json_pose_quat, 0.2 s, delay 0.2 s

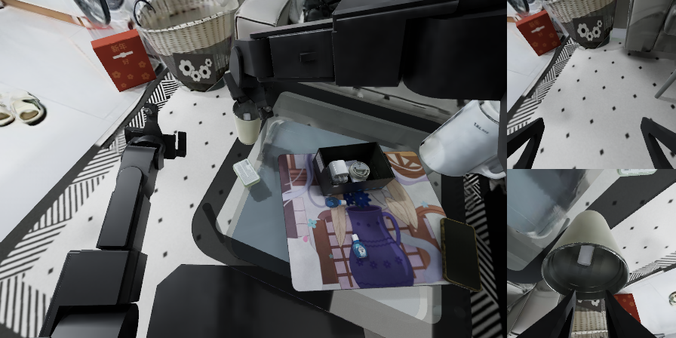R 670 48 148, 24 12 -96, -46 89 -1, 29. L 611 279 72, 83 11 -54, 3 -99 -15, 99. Base. Camera 216 23 581, 50 0 -87, 2 -100 2
{"right": {"position": [0.670, 0.048, 0.148], "rotation": [0.132, -0.235, 0.963, 0.028], "gripper": 0.029}, "left": {"position": [0.611, 0.279, 0.072], "rotation": [0.073, -0.877, 0.023, -0.474], "gripper": 0.099}, "base": [0.000, 0.000, 0.000]}

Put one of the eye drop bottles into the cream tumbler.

{"right": {"position": [0.640, 0.022, 0.174], "rotation": [0.082, -0.224, 0.971, 0.019], "gripper": 0.035}}
